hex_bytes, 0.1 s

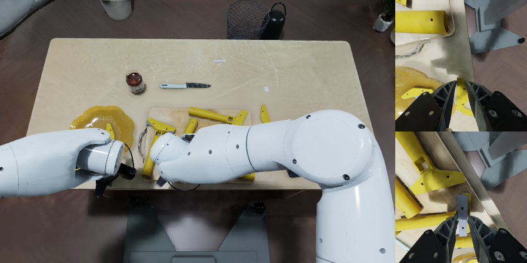R -64 802 216, -10 98 18, -56 9 -82, 17. L -249 803 183, -16 99 4, -19 0 -98, 17. Camera 851, 2 93 38, 100 -2 0

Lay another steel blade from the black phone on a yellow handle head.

7FC7FE8058067F67E39C3800800800800800800D60
